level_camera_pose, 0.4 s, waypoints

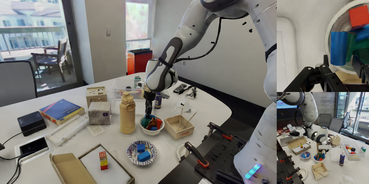R 68 557 751, -7 100 -3, 2 -3 -100, 47. Camera 648, 1 47 88, 100 -2 0
R517639438493600497502497400047

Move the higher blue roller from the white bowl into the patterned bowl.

R517642437493600498502498400048
